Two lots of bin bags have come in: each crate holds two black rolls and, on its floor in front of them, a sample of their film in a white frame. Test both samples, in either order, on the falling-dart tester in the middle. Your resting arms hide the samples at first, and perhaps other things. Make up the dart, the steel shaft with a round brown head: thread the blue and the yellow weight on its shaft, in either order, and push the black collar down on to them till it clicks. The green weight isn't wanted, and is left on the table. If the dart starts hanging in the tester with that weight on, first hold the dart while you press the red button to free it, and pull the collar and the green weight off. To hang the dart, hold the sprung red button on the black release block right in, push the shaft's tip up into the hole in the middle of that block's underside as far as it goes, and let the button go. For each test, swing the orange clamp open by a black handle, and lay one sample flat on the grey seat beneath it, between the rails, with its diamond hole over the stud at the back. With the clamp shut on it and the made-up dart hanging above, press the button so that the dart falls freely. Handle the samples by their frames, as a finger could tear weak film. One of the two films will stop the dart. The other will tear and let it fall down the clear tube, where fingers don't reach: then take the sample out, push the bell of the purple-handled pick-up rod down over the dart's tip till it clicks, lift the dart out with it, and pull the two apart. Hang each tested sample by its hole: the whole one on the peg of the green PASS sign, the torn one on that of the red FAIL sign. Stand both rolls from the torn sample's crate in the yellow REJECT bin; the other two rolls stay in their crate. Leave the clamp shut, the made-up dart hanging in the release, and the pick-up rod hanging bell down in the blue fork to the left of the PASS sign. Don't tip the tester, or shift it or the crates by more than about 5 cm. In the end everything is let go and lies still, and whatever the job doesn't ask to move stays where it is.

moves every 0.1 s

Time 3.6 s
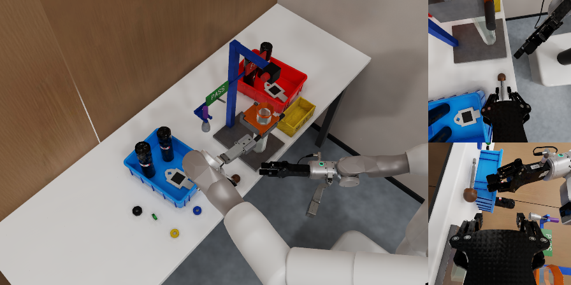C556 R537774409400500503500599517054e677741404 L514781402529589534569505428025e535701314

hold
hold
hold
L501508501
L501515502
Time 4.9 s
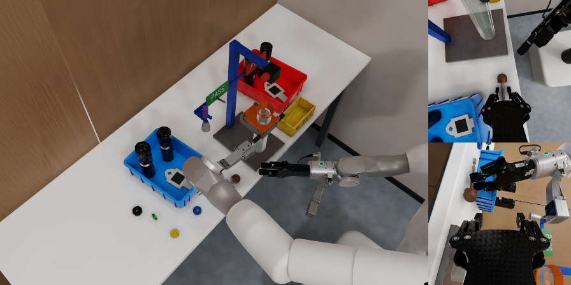C556 R537774409400500504500599517054e677741404 L514790403529589534568506427025e538703319

L501506500
L501505499
L501504499
L501503499
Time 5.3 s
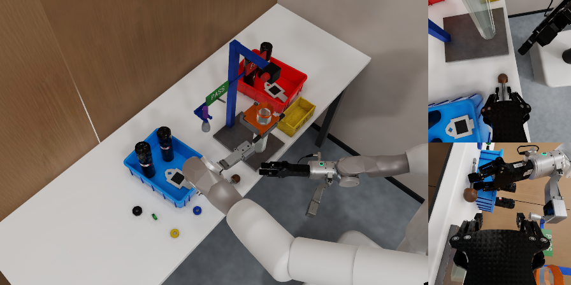C556 R537774409400500504500599517054e677741404 L514791403529589534568506427025e538703320

L501502499
L502502499
L502502499
L501502499
hold
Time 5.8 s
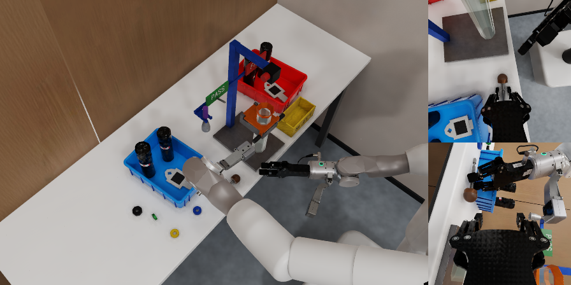C556 R537774409400500504500599517054e677741404 L514792403529589534568506427025e538703320

hold
hold
L500502500499500500494
L500503500499500500494
L500503500500500500489
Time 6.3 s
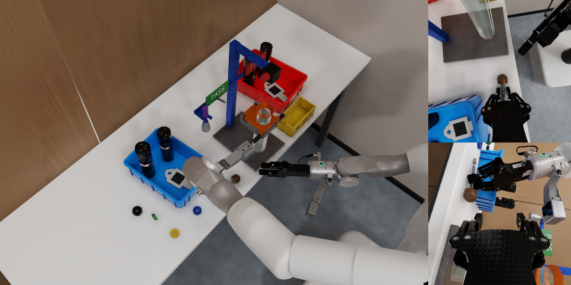C556 R537774409400500504500599517054e677741404 L515792403529590534568505427019e539703321

L499502499500500501490
L499502499500500500492
L499501499500500500494
L499500499500499500495
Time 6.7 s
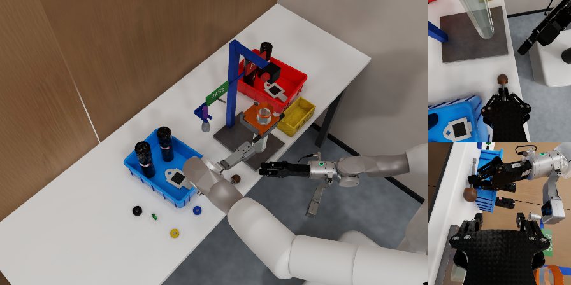C556 R537774409400500504500599517054e677741404 L515792403529590534568505427008e539703321

L499500499500499500495
L499500499500500500495
L499500500500500500504
hold
